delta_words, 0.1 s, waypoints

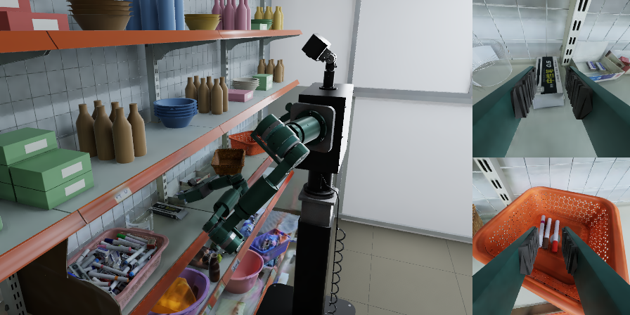R 160 646 2246, -72 58 39, 48 1 88, 28. L -226 670 1365, -76 46 46, 49 -5 87, 33. Camera 779, 0 34 94, 100 0 0

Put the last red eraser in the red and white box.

R right 0 tipnear 1 open 1 L left 5 down 1 near 10 cw 1 open 1
